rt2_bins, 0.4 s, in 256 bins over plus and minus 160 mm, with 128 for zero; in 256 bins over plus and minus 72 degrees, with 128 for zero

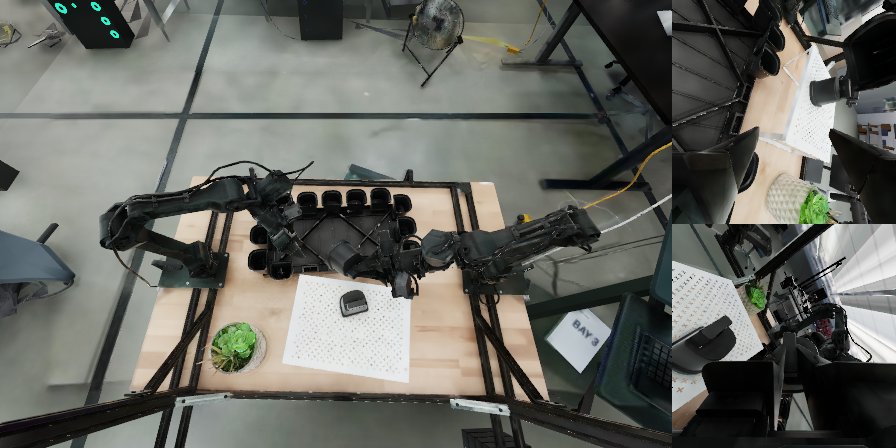R -75 -32 312, -12 96 -27, 45 29 84, 11. L 11 128 220, -48 -63 -61, -67 -20 72, 79. Camera -257 21 941, 43 1 -90, 2 -100 0

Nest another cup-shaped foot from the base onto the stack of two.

0 101 128 138 92 172 102 255 115 162 83 163 93 103 2
